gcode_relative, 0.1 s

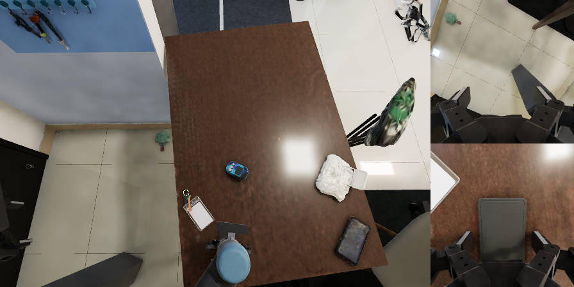R 426 -237 16, 0 0 -100, 24 -97 0, 80. L 328 254 307, -2 -1 -100, -66 -75 2, 85. Camera 508 -160 846, 29 11 -95, 35 -94 0

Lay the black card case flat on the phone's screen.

T1 G91 G1 X-0.1 Y0.6 Z-0.2 A0.0 B0.0 C0.0 S80.1
